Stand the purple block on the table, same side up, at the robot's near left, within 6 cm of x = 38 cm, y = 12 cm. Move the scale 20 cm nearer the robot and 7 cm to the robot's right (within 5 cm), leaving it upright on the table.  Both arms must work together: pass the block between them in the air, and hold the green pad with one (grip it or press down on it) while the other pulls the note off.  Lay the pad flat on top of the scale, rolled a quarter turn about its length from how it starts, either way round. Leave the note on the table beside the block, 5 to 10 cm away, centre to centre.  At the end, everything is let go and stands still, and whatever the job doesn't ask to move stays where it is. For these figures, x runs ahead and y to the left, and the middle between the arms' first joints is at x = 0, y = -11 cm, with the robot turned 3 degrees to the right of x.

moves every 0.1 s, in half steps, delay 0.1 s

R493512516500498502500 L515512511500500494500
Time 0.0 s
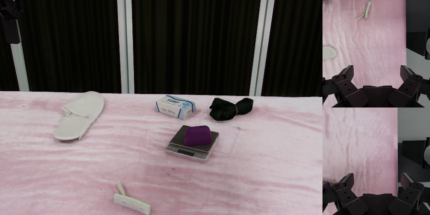C527 R564543358499600498489498401085e550456242 L441539375500600502484502401085e425456257

R486524535500496506500 L527522523499498488500
R479538553498494508500 L540536534497498484500
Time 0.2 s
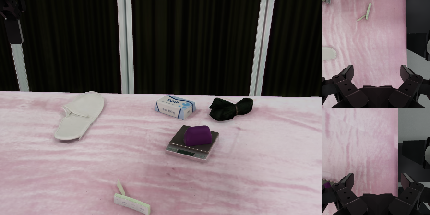C527 R563545360498600499490498400085e550454245 L444541377504600502485503401085e425455259

R479540557499494510500 L544538538497498482500
R477538557501494510500 L546534540497500482500
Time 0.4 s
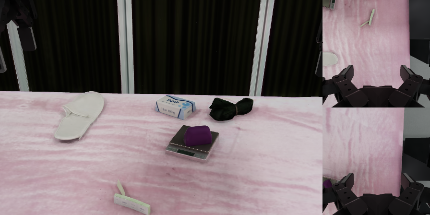C527 R560549366495600498493497400085e552452253 L449545381510599501486502401085e424453265

R477536555501494510500 L544534538497500482500
R477538555500494508500 L544534538497498482500
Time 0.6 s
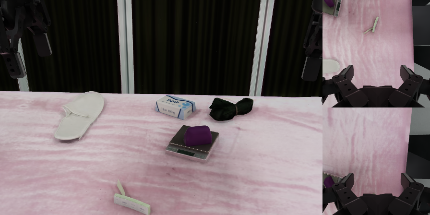C527 R559552370492600498494497400085e553450259 L452547384515599500486502401085e424451270

R477538557501494510500 L546534538497498480500
R479538557501494510500 L546534538497498480500
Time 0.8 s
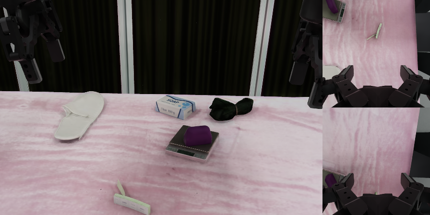C527 R556556376489599498497497400085e554449266 L457551387521598499487502401085e425450276

R479536555501494510500 L544536538497498482500
R477538557500494508500 L544536540499498482500
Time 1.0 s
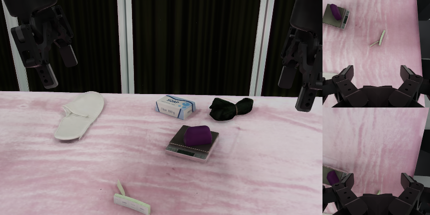C527 R554561383485599497500497400085e555448276 L462556392529596498489501401085e426448285

R475538557499494510500 L546534538499498482500
R477538557499494510500 L544534538499498480500
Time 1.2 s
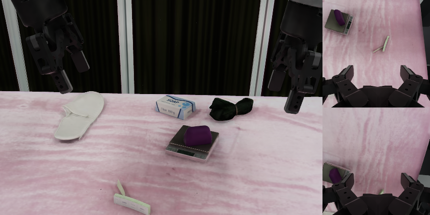C527 R551565388482598497502497400085e555448285 L467559395536593498490502401085e427448291

R481538557501494510500 L544534538497498480500
R479538555500494508500 L544536540497498480500
